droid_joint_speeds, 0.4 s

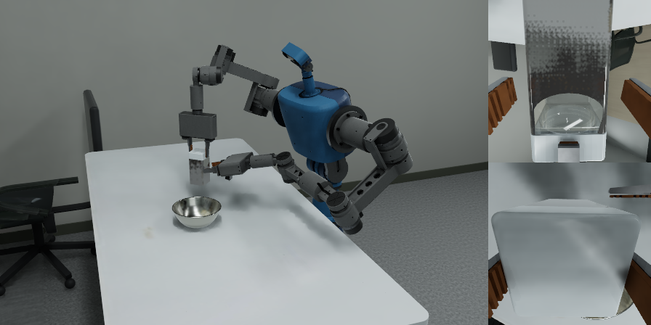R joints 39 87 -59 -71 -102 18, 471 -168 195, -1 0 -100, -64 77 1, 59. L joints 17 90 -93 11 45 108, 440 -131 144, 62 -74 -25, 77 64 1, 68. Base. Head -14 45. Camera 1197 1521 826, -45 -83 -34, -88 48 0

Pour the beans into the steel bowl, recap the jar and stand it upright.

[0.00, 0.00, 0.00, 0.00, 0.00, 0.00, 0.74, 0.01, 0.07, 0.15, 0.05, -0.08, -0.05, 0.00, 0.000, 0.000, 0.000, 0.00, 0.00]
